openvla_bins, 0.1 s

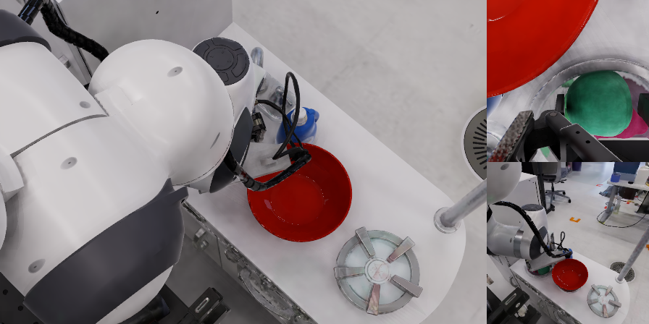R -39 -13 1085, -3 31 95, -95 28 -12, 73. Camera 1036, 0 -33 -94

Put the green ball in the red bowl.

128 128 128 128 128 128 93
